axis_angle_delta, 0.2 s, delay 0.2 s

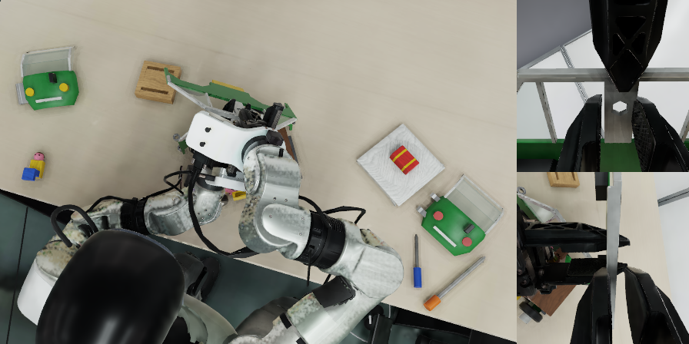R 315 -5 270, 61 47 -64, 76 -10 64, 12. L 333 9 255, 75 -11 66, 26 -86 -44, 20. Camera 55 -128 928, 28 11 -95, 36 -93 0

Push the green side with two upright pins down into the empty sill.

right position: -0.1 0.1 -0.2; rotation: 0.00 0.09 1.00 0.4; gripper: 0.0
left position: 0.1 0.1 -0.1; rotation: 0.27 0.37 0.89 0.5; gripper: 0.0
